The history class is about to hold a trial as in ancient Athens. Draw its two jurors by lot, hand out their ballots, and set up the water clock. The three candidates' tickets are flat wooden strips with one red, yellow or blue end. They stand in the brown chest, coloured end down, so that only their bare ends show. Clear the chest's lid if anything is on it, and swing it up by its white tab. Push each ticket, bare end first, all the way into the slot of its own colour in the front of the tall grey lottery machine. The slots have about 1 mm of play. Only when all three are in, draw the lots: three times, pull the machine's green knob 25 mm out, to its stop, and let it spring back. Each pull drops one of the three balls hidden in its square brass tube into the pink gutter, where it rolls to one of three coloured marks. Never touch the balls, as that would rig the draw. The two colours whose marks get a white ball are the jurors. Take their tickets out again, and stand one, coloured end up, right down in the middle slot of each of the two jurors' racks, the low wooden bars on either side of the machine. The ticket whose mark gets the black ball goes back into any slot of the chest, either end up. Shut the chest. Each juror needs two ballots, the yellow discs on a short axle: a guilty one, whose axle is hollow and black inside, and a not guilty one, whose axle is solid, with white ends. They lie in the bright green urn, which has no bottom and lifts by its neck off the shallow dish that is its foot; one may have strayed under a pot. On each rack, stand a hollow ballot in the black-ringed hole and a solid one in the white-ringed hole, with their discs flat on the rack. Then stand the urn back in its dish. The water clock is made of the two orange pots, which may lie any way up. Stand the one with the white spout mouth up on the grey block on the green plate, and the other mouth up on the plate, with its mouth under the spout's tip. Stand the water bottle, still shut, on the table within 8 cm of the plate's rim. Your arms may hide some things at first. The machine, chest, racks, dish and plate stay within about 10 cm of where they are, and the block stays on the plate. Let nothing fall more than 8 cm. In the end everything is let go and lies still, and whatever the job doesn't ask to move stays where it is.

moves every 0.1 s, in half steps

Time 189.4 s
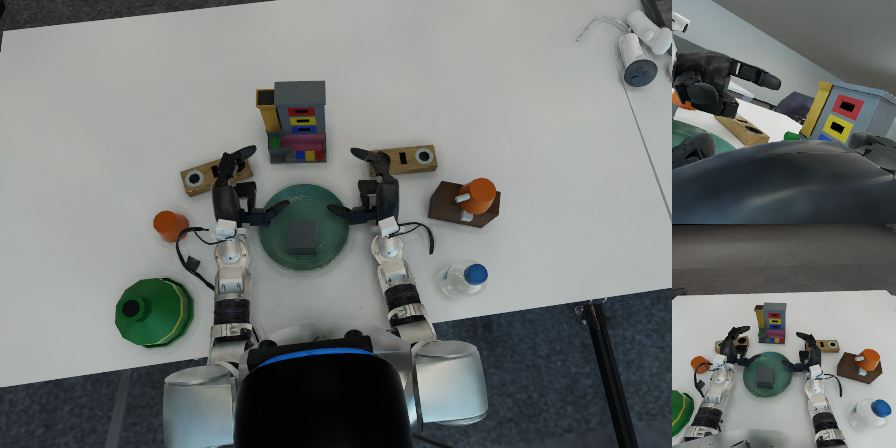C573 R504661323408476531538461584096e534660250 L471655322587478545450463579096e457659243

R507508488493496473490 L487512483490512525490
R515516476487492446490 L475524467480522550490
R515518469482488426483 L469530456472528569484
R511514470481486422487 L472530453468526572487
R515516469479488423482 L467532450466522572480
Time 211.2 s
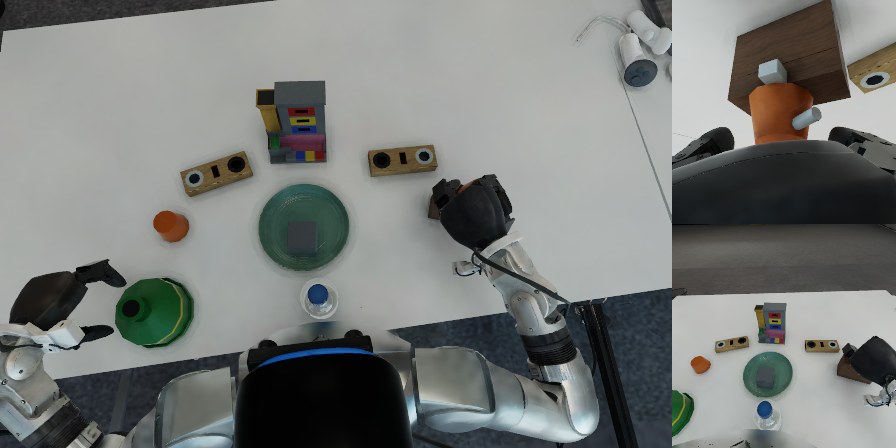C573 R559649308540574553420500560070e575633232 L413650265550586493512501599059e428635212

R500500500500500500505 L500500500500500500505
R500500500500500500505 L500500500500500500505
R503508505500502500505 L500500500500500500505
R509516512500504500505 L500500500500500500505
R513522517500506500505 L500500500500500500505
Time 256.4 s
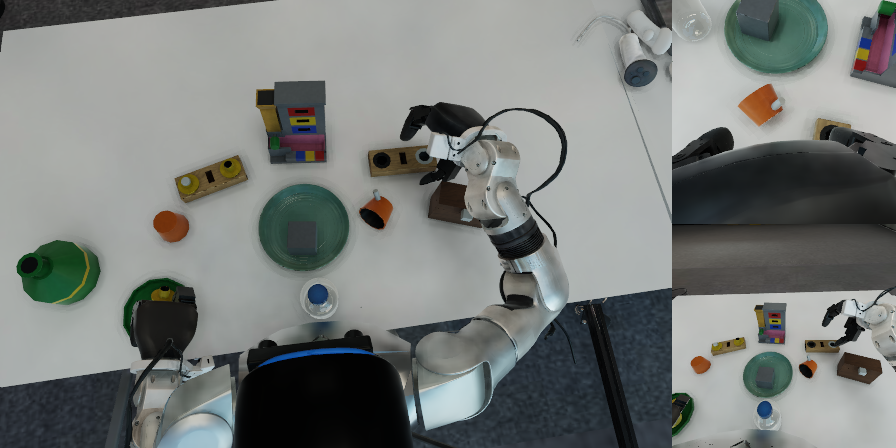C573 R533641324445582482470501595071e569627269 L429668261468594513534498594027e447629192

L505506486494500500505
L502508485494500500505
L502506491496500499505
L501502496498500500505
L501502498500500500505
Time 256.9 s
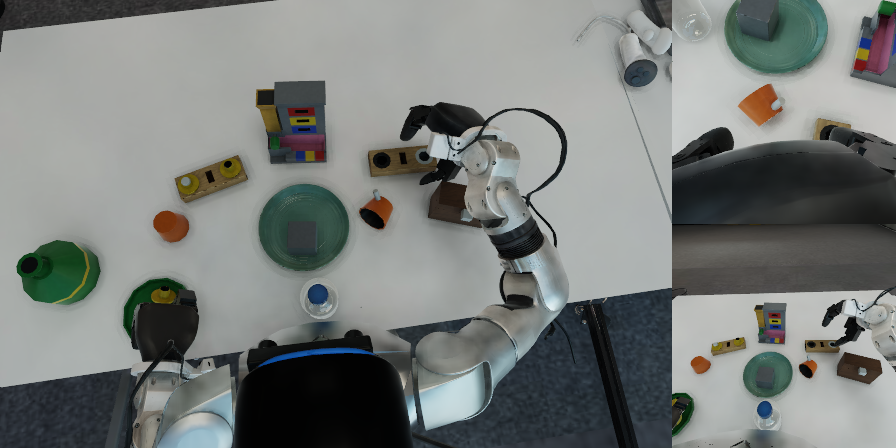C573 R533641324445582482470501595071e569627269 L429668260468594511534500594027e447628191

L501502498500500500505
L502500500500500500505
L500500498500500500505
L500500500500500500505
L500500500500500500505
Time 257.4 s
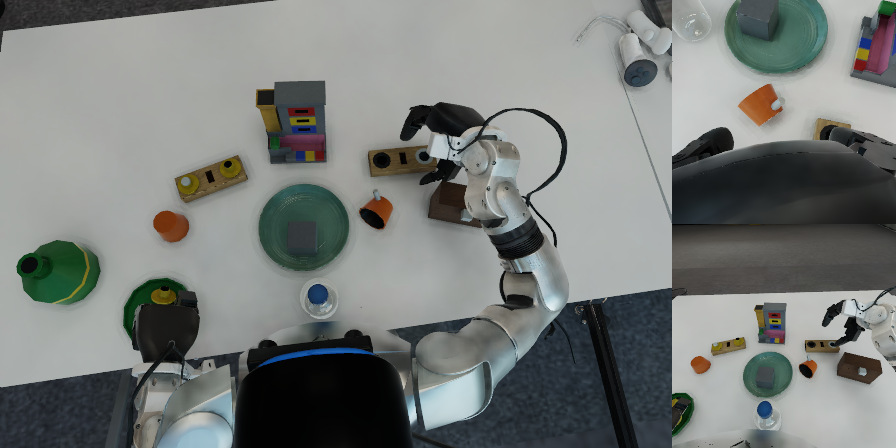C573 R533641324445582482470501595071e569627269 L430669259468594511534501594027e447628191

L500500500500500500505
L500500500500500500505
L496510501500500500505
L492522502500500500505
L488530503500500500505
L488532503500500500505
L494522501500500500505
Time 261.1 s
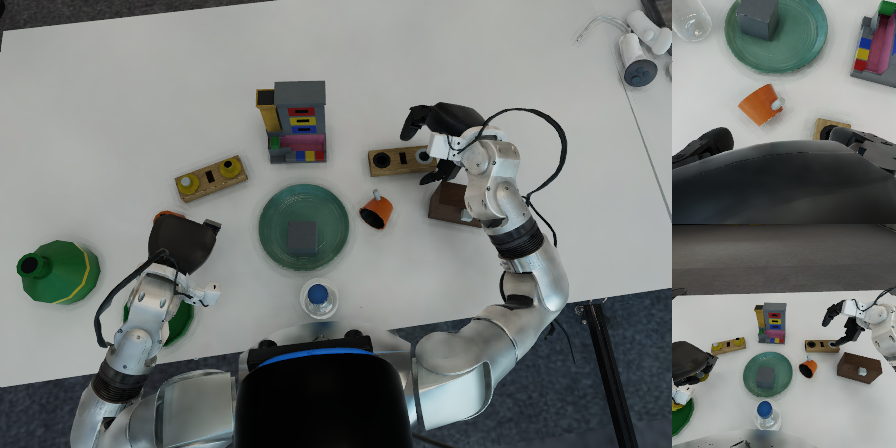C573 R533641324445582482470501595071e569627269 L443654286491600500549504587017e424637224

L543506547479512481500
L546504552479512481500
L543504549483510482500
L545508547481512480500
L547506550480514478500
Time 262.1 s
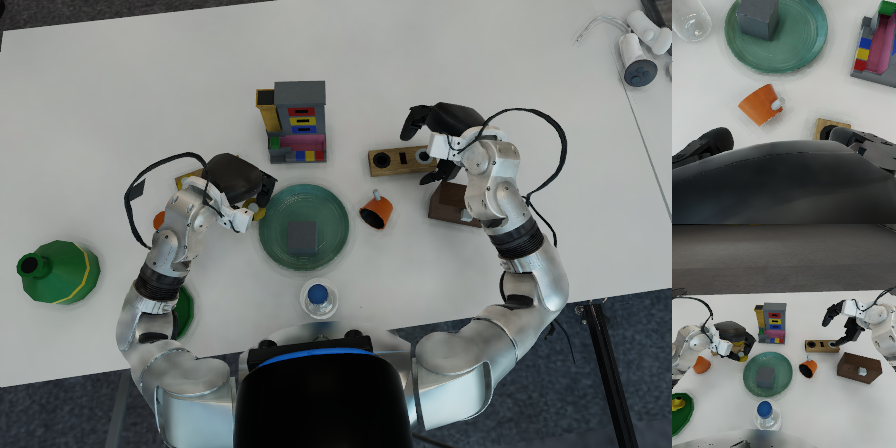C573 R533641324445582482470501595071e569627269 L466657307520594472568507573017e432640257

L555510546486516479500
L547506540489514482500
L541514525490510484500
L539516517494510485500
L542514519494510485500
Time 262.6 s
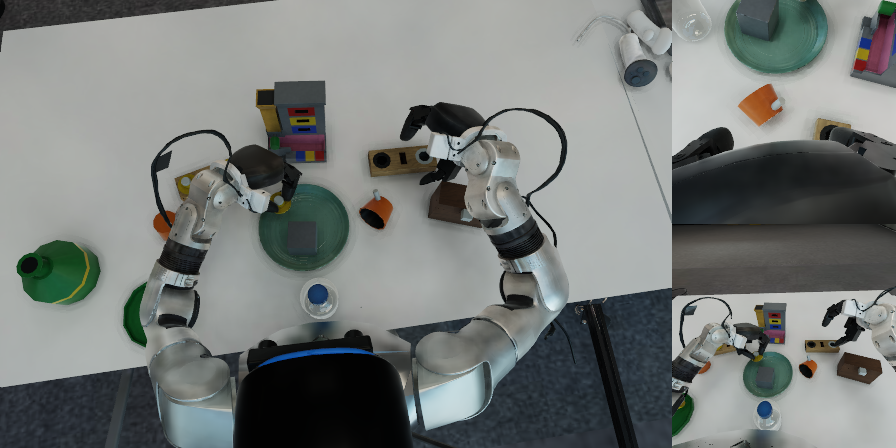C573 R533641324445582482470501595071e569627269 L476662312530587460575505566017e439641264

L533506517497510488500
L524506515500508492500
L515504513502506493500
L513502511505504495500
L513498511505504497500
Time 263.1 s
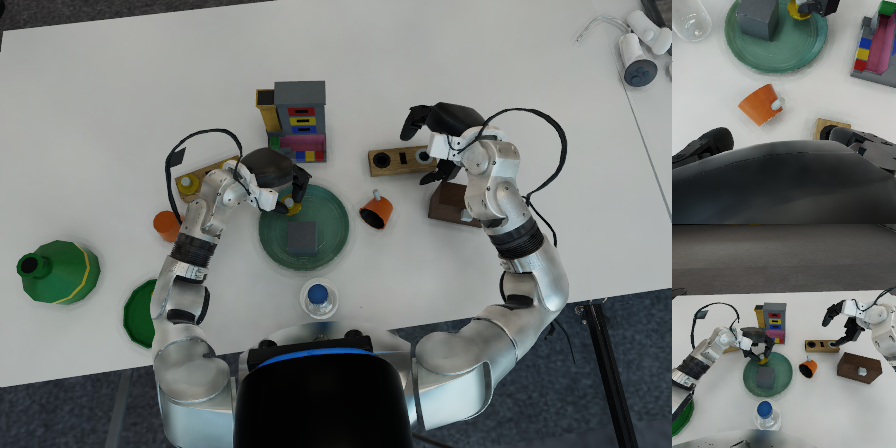C573 R533641324445582482470501595071e569627269 L480667313533583456577503564017e442641266

L513498511505504497500
L511502512
L511500512504504499500
L509494512
L505488511506502499500
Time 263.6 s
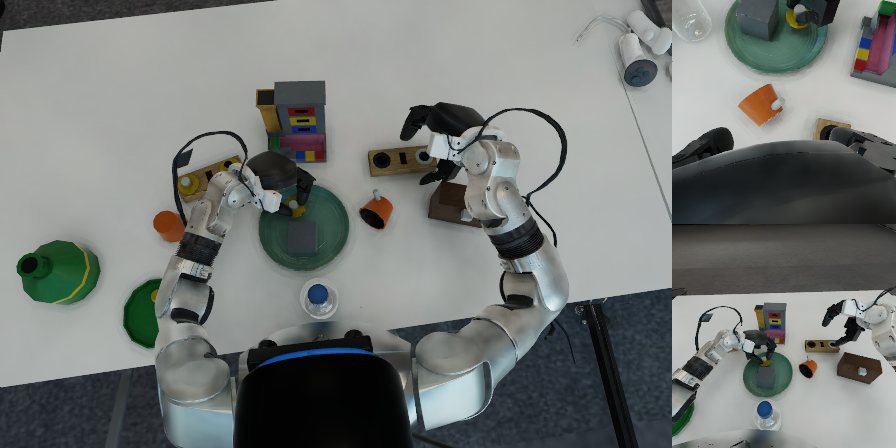C573 R533641324445582482470501595071e569627269 L481670313534582454578503563017e443642266

L505484511508502500500
L505484511508502500500
L505484511506502500500
L503486512
L502488510
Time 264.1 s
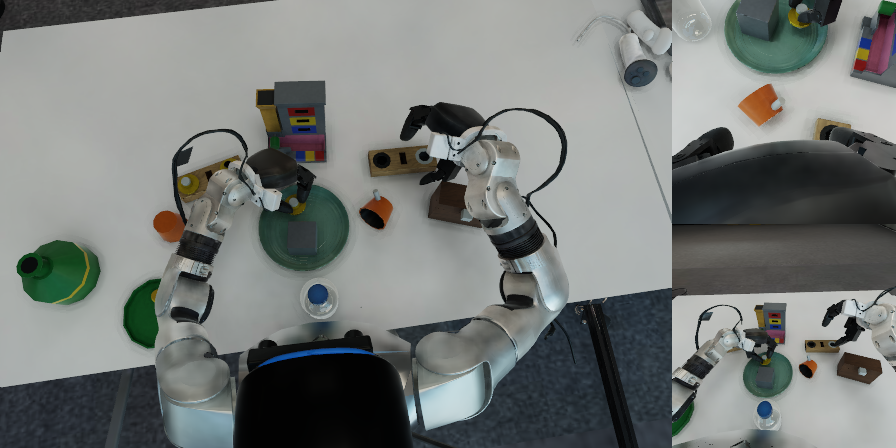C573 R533641324445582482470501595072e569627269 L481669314534583456578502562017e443641267

L503492505
L503494503
L500496502
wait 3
L502504500
L502512500
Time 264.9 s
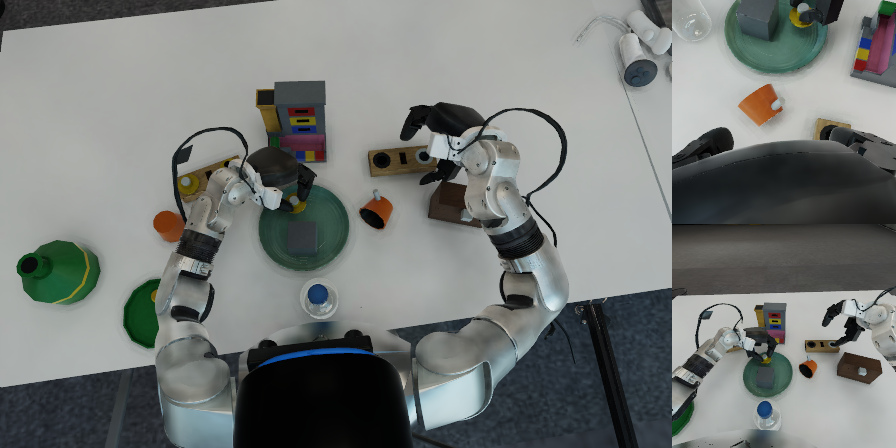C573 R533641324445582482470501595072e569627269 L482668314534583456578501562017e443641267

L502514500
L501518498498500499500
L501522496
L501522496
L499516496
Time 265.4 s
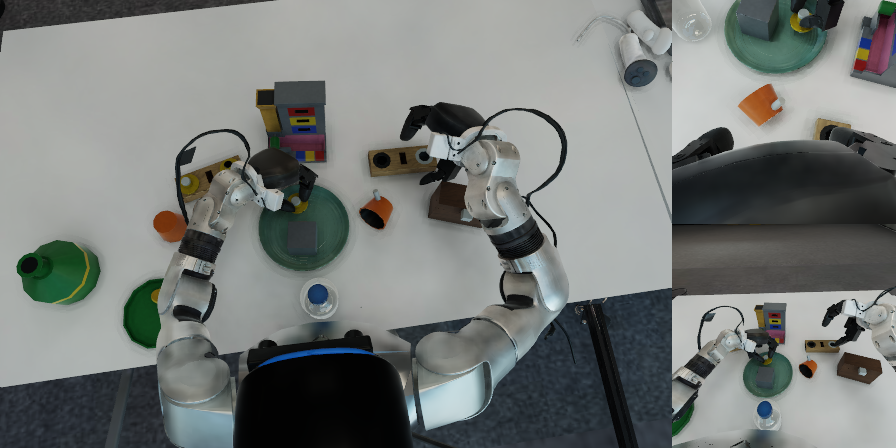C573 R533641324445582482470501595072e569627269 L482671315535583457578500562017e444641267

L499512496
L499508494
L499508496
L501506496498500500523
L499508496498500500523
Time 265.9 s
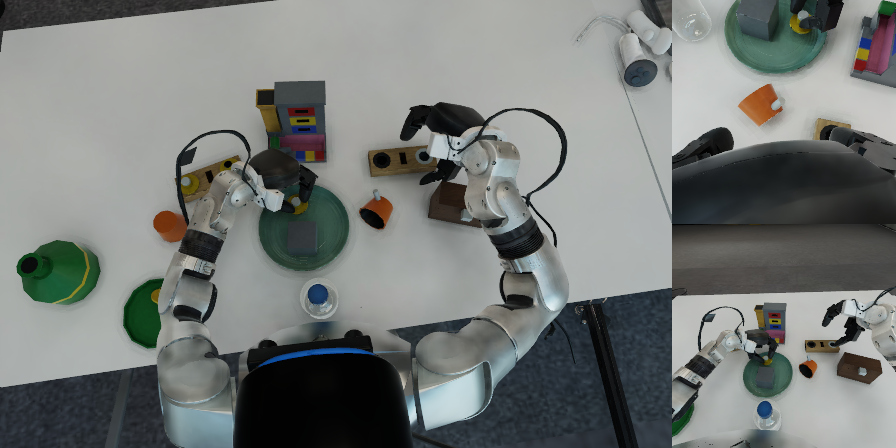C573 R533641324445582482470501595072e569627269 L482671315534583457578500562020e444641267

L499506496498500500516
L499504496498500500512
L500504498498500500509
L500502498498500500507
L500500500500500500506
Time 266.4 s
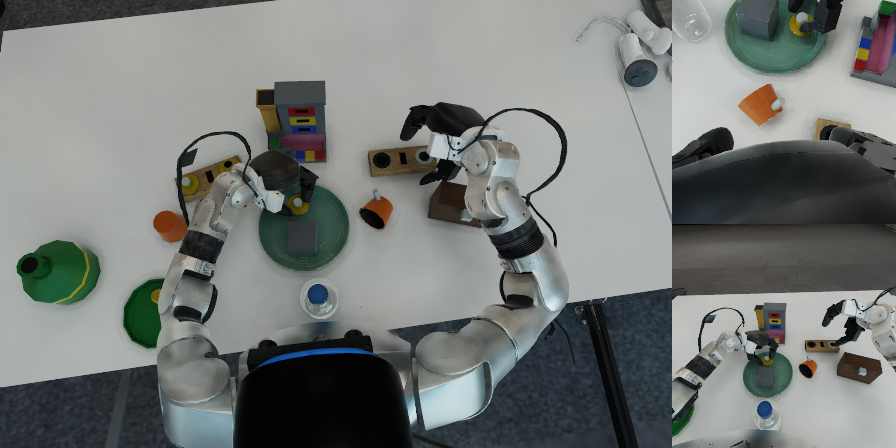C573 R533641324445582482470501595072e569627269 L482672314534583456578501562029e444642267

L500500500500500500506
L500500500500500500505
L500500500500500500505
L500500500500500500505
L500500500500500500505
L500500500500500500505
L500480500500500500505
L500462500500500500505
L500446502500500498505
L500440502501500498505
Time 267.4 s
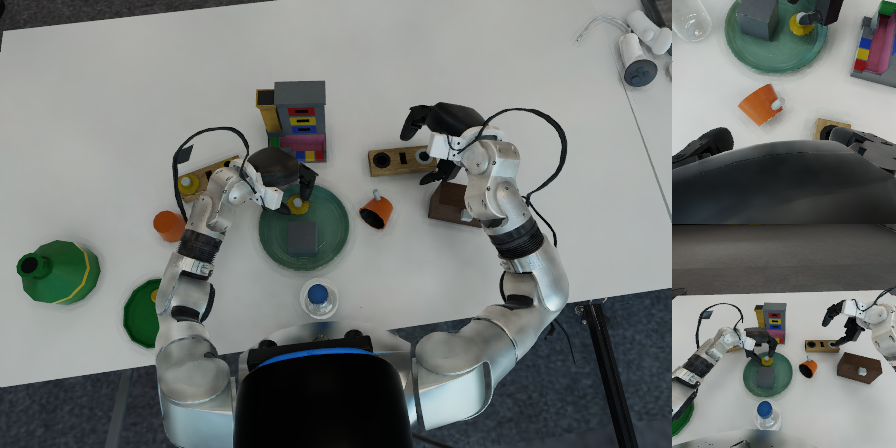C573 R533641324445582482470501595072e568628269 L482667314533583455579502562029e443641267

R463518493515480486496 L503458503501500498505
R426536485530460472500 L502476501501498498505
R400550479542446461491 L479482489521510511505
R395554476544444460492 L454478472546522526505
R396554478546444460486 L437478460558534535500
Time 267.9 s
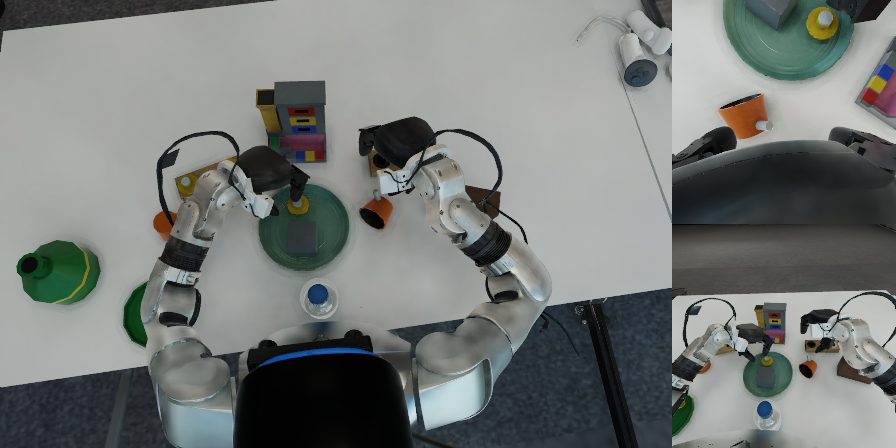C573 R516650321468594489442490580066e564632272 L476662310522591465583502556029e437640263

R396552478546442460489 L440478457558542535500
R396552478545442458485 L438484456552550535500
R398554478545444458489 L431490453547556534500
R404554480543448458486 L421496447535564533500
R409554481544450460490 L415500441524568531500
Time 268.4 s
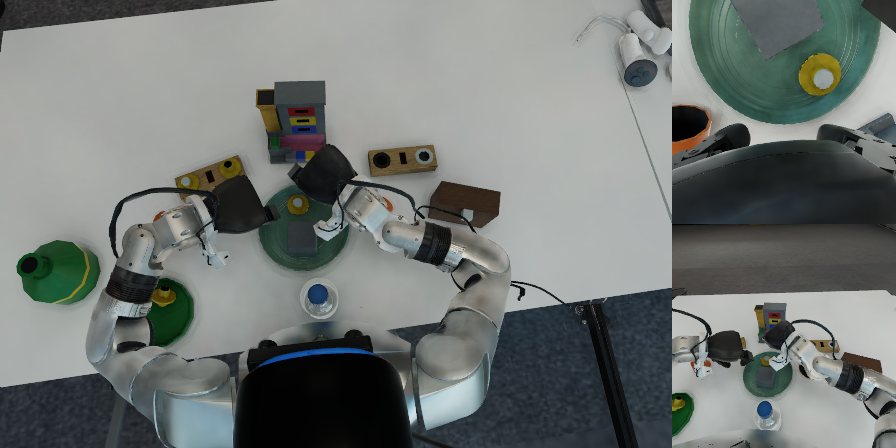C573 R495659317494599512413489548049e553636278 L461661301491599496596510525030e425634253

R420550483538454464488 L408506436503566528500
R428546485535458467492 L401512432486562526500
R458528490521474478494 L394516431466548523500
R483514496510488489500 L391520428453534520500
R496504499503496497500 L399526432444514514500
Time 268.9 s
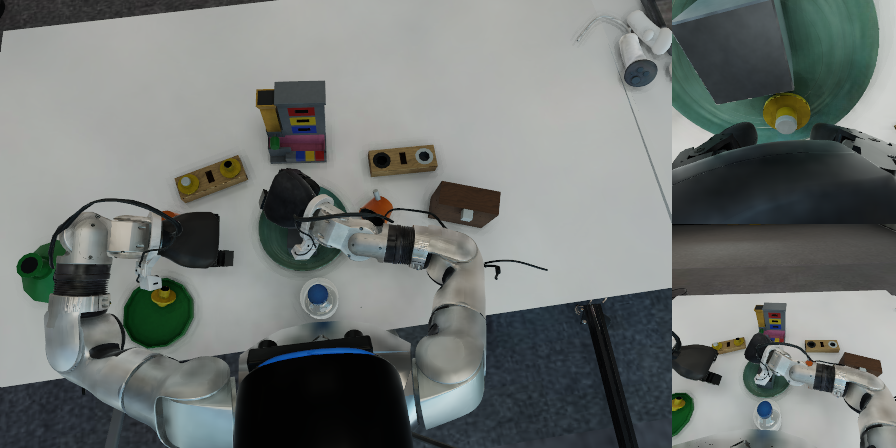C573 R483667314508594532403501523039e543637282 L439662287471596493594526476030e421623252

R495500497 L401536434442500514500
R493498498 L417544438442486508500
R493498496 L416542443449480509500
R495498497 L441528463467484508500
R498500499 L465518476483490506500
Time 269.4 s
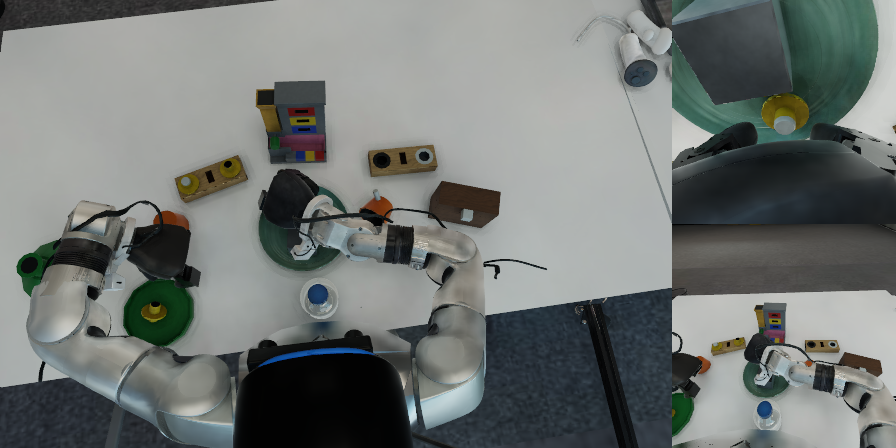C573 R482667314508594533403501522039e543637282 L425668277468587461594522472030e422615258

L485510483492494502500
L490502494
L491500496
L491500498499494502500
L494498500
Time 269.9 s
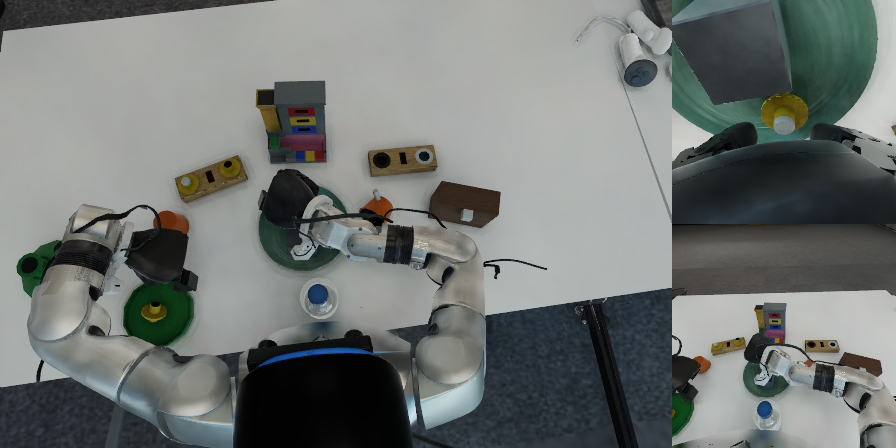C573 R482667314508594533402500522039e543637282 L424669276469585458594521473030e422615258

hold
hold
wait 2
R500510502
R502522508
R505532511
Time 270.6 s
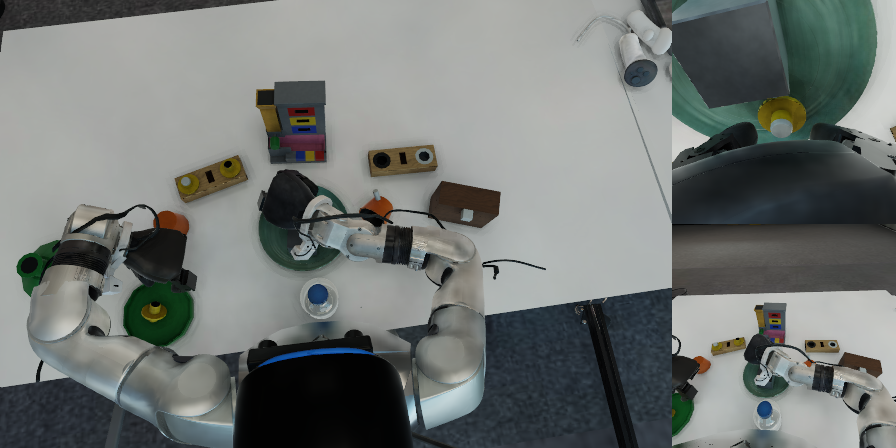C573 R482668314507594534402500521039e543638281 L423669276469585458594522474030e422615258

R507534513
R506524509
R503512505
R502506501
R502504500
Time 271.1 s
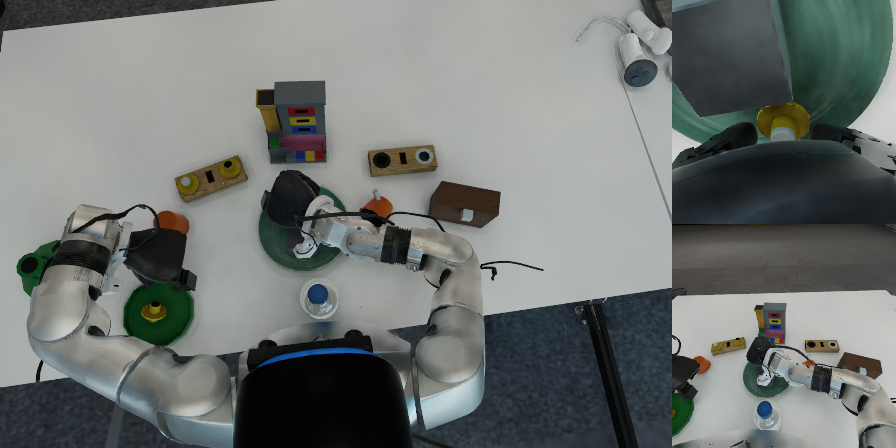C573 R482672316507594534402500522039e542639281 L423669276469585458594522474030e422615258

R502504500498500499471
R502504500498500499471
R502504500498500499480
R502502500498502500492
hold
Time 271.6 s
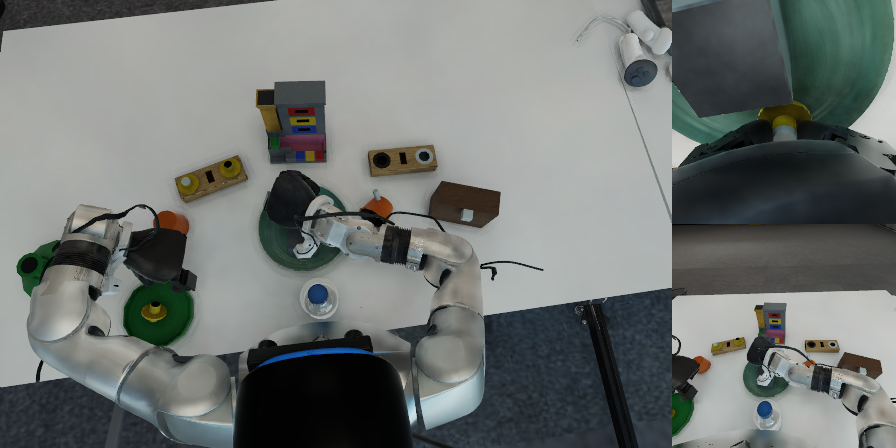C573 R482672316508594534402500521015e543639281 L423669276469585458594522474030e422615258

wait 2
R502486500500500500505
R502472500
R500458498
R496450501
R496464501
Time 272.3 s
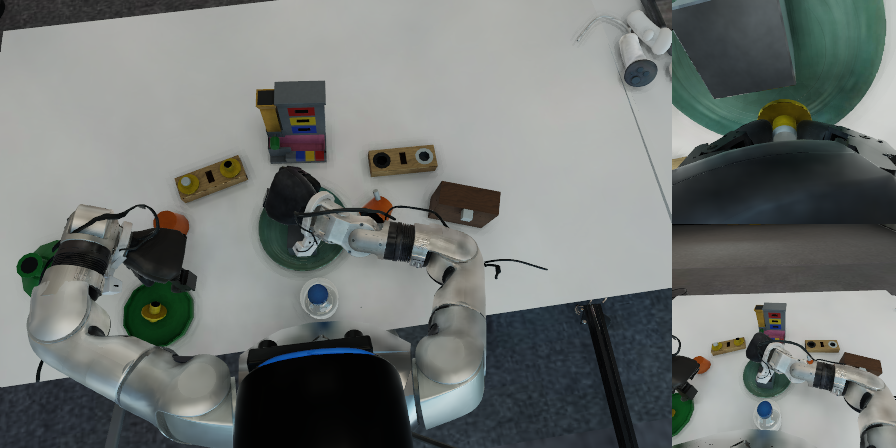C573 R483668315509594532402501522015e543637282 L423669276469585458594522474030e422615258

R496478501
R497488503
R497490503
R497490505
R497490505
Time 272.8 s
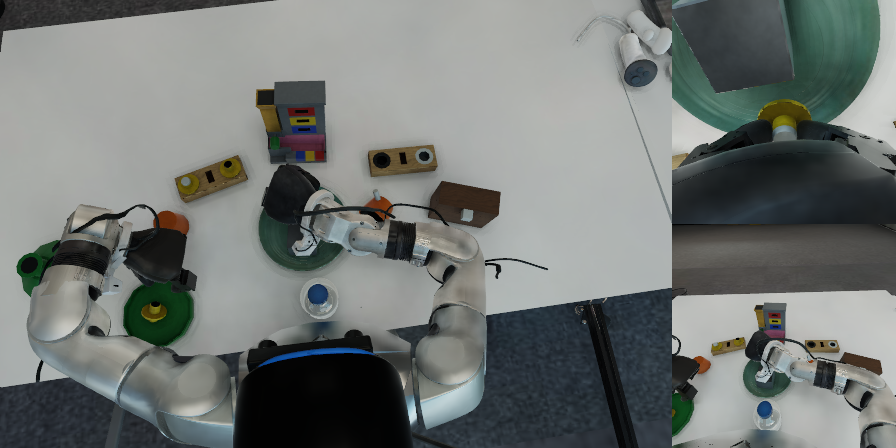C573 R483666315508594532402501522015e544636282 L423669276469585458594522474030e422615258

R499492502
R499496502
R498496500
hold
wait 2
R539484517500522494500 L487500472
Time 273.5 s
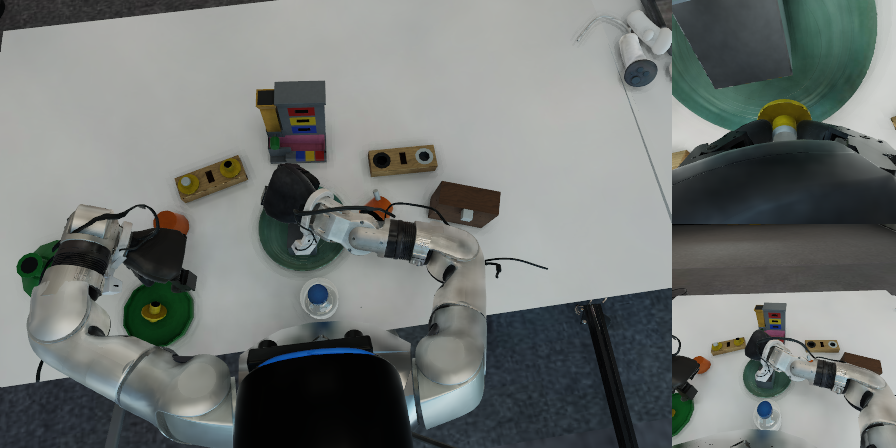C573 R483665316509594533403501523015e544636282 L423669275469585458594522474030e422615257

R578468532501544487500 L474500445500498500500
R606464544502560483500 L481502455
R610470543502562483500 L500504484
R612480544504564483500 L506504499
R614484546504564483500 L503504497e501486506
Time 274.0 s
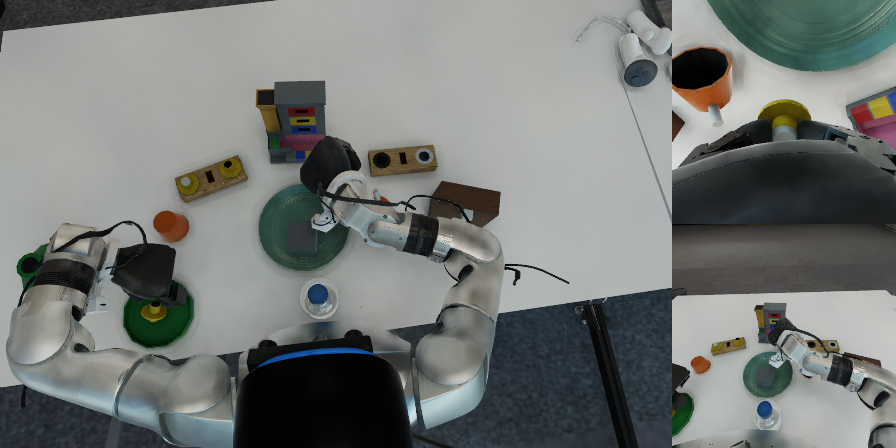C573 R506659325534591525422513561015e550633282 L420669270469586459594522475030e419613252

R615488548504564483500 L501504498e501484506
R619492549501566481500 L500504494
R619496549503566481500 L498506490
R623500548503568481500
R621508546503566481500
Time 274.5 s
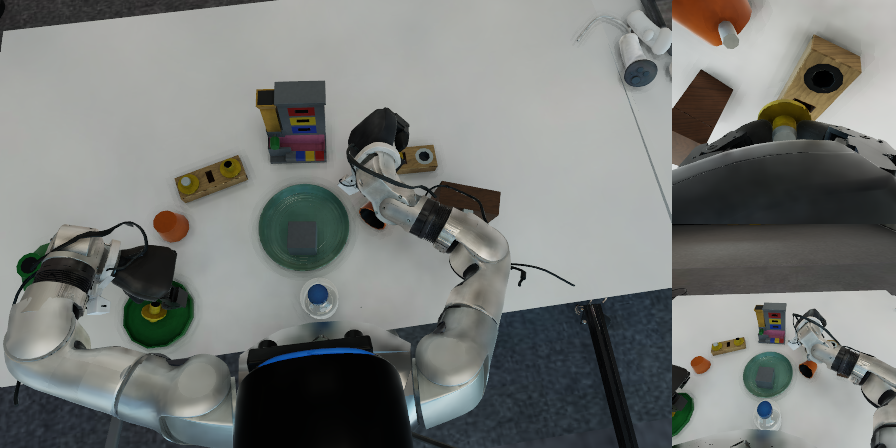C573 R530659335554584505460520590015e551631282 L420669269469585457594522475030e420611252

R616516545503564481500
R593532535502550483500 Le504484507
R572544525501536487500 Le504484507
R545530514502520491500 L499502496
R530514503500512494500 L498504492
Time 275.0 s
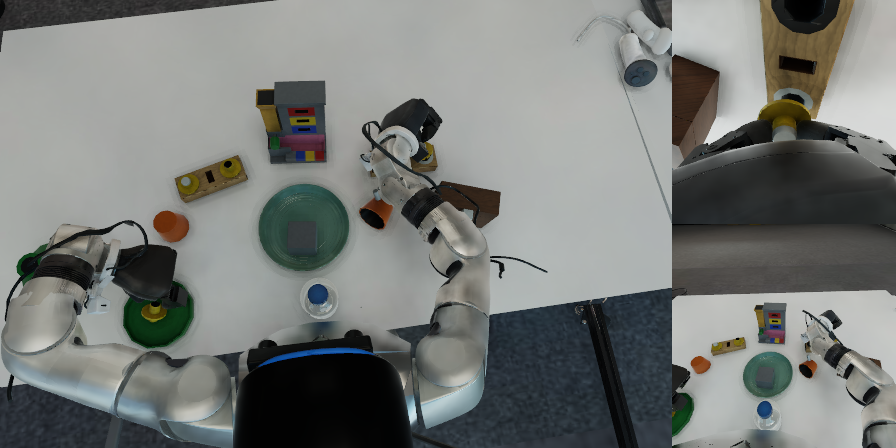C573 R544665341560580490488521597015e545633284 L420669269469585458594521475030e420609253

R516504498501506496500
R510502498
R510502498
R510502498
R508502498
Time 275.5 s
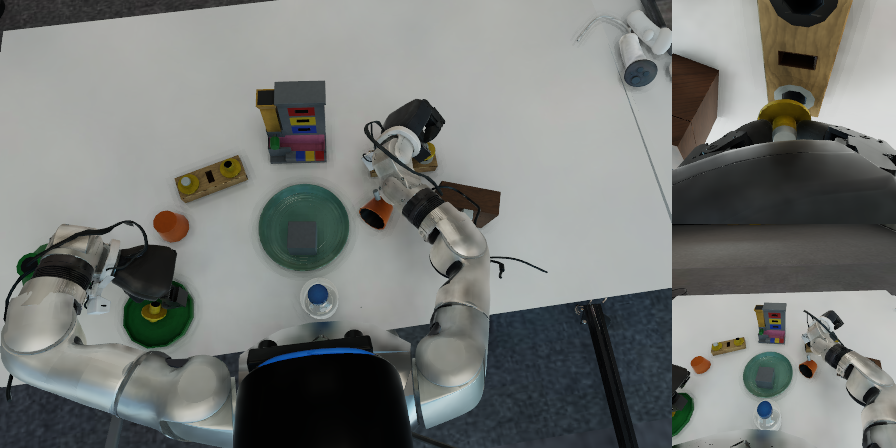C573 R545665341560579489490521597015e545633284 L420669269469585458594522475030e420609253

R506502499
R504500499
hold
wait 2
R502506500500496500500
R504512499500494500500
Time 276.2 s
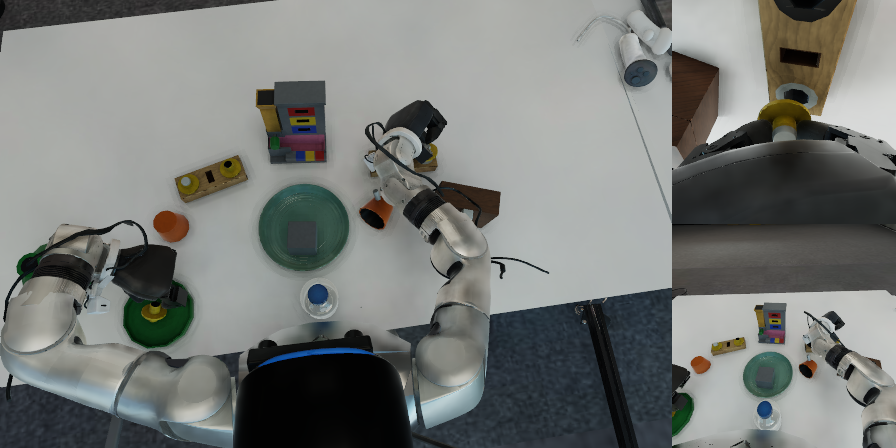C573 R546666341561578489490521597015e545633283 L420669269469585458594522475030e420609253

R500510500500492500500
R494510501
R492512502
R492514502
R493512504
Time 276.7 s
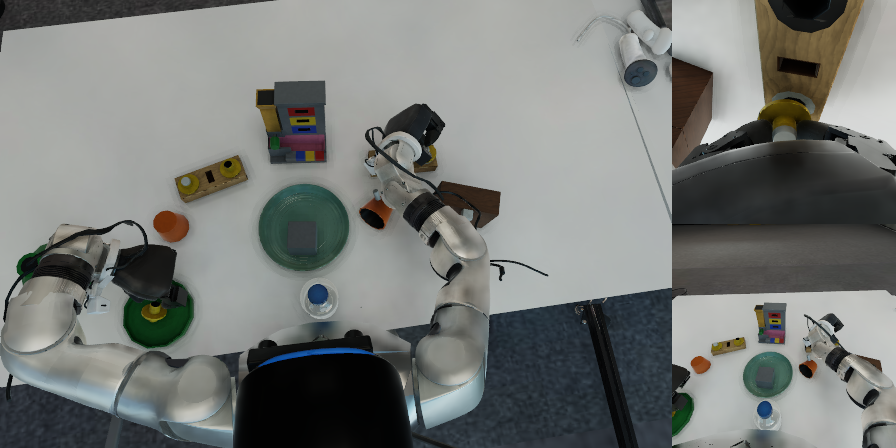C573 R546668341562578492488520597015e545634283 L420669269469585458594522475030e420609253

R489512505
R486512503
R484512504
R492512500503500514500
R499510496511500526500
